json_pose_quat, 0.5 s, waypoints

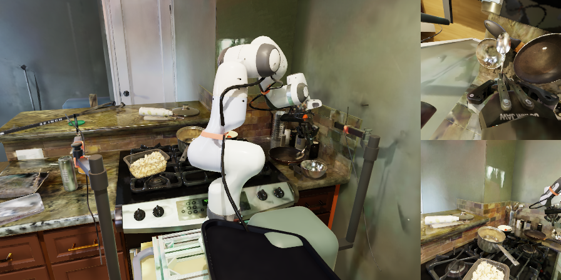R 307 -545 151, -18 -28 -94, 93 25 -25, 7. Camera -775 261 653, 90 -24 -37, -26 -97 0
{"arm": {"position": [0.307, -0.545, 0.151], "rotation": [0.010, 0.588, 0.791, -0.167], "gripper": 0.007}}

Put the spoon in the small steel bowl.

{"arm": {"position": [0.283, -0.576, 0.147], "rotation": [0.009, 0.580, 0.791, -0.194], "gripper": 0.000}}
